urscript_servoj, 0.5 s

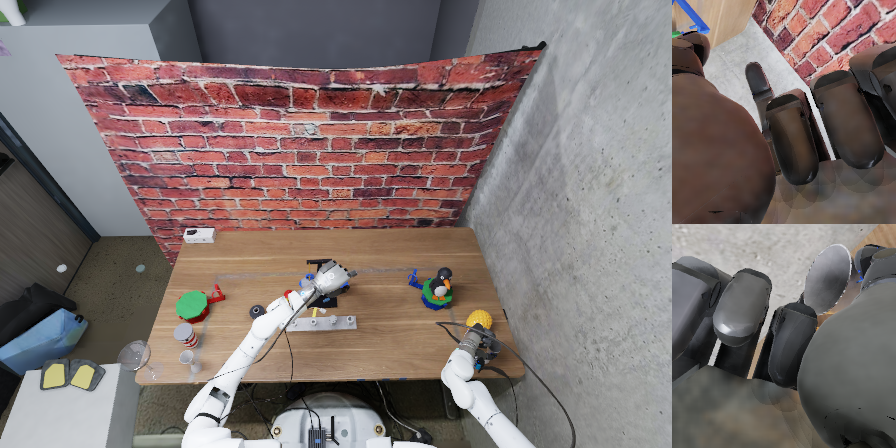R joints -99 -68 12 -119 -97 -11 57, 382 -605 122, -12 -96 -26, -99 13 -2, 38, tips -68 -140 229, -65 -191 230, -30 -140 134, -6 -137 140, 10 -146 127. L joints 33 25 32 -110 70 -18 -12, 571 -92 280, 50 -33 -80, 64 -47 60, 32, tips -60 150 218, -59 191 219, -28 154 120, -7 157 116, 12 162 110. Camera -71 -41 1339, 65 0 -76, -2 -100 -1
servoj([-1.7357, -1.1944, 0.2136, -2.0703, -1.7006, -0.1991, 1.0027]) # right
rq_move(152) # right
set_thumb([-0.068, -0.140, 0.229]) # right
set_index([-0.065, -0.191, 0.230]) # right
set_middle([-0.030, -0.140, 0.134]) # right
set_ring([-0.006, -0.137, 0.140]) # right
set_little([0.010, -0.146, 0.127]) # right
servoj([0.5779, 0.4444, 0.5544, -1.9214, 1.2135, -0.3109, -0.2083]) # left
rq_move(170) # left
set_thumb([-0.060, 0.150, 0.218]) # left
set_index([-0.059, 0.191, 0.219]) # left
set_middle([-0.028, 0.154, 0.120]) # left
set_ring([-0.007, 0.157, 0.116]) # left
set_little([0.012, 0.162, 0.110]) # left

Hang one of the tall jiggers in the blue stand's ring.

servoj([-1.7552, -1.1736, 0.2678, -2.0943, -1.7017, -0.1566, 1.0095]) # right
rq_move(255) # right
set_thumb([-0.068, -0.139, 0.229]) # right
set_middle([-0.030, -0.139, 0.134]) # right
rq_move(164) # left
set_index([-0.058, 0.191, 0.219]) # left
set_middle([-0.028, 0.153, 0.120]) # left
